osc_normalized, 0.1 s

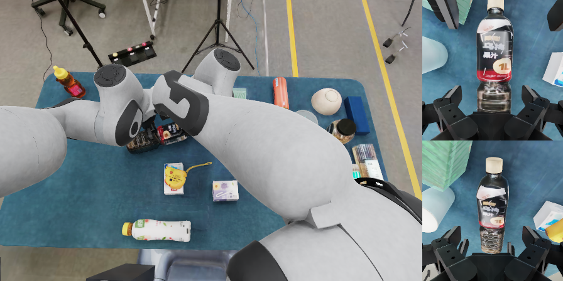R 573 70 144, -4 45 -89, -92 -38 -14, 85. L 555 155 107, 7 -6 -100, -92 -38 -5, 85. Camera 230 -57 839, 37 1 -93, 6 -100 1

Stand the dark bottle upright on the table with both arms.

[-0.004, -0.002, -0.023, 0.002, 0.008, -0.005, -1.00, 0.001, 0.002, -0.001, 0.000, 0.000, 0.000, -1.00]
